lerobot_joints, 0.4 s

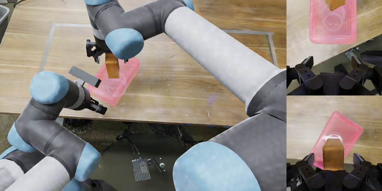R joints -149 -75 93 -109 -90 26, 434 164 218, 0 0 -100, 7 -100 0, 85. L joints -211 -125 153 -136 -89 -4, 306 229 141, 27 -14 -95, -44 -90 0, 85. Camera -11 48 896, 42 0 -91, 4 -100 2
{"right_j1.pos": -149.3, "right_j2.pos": -74.6, "right_j3.pos": 93.4, "right_j4.pos": -109.0, "right_j5.pos": -90.0, "right_j6.pos": 26.5, "right_grip.pos": 100, "left_j1.pos": -210.9, "left_j2.pos": -124.7, "left_j3.pos": 153.1, "left_j4.pos": -136.2, "left_j5.pos": -88.7, "left_j6.pos": -4.4, "left_grip.pos": 100}

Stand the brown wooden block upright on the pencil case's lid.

{"right_j1.pos": -149.3, "right_j2.pos": -75.7, "right_j3.pos": 89.8, "right_j4.pos": -104.3, "right_j5.pos": -90.0, "right_j6.pos": 26.5, "right_grip.pos": 100, "left_j1.pos": -210.9, "left_j2.pos": -124.7, "left_j3.pos": 153.1, "left_j4.pos": -136.2, "left_j5.pos": -88.7, "left_j6.pos": -4.4, "left_grip.pos": 100}
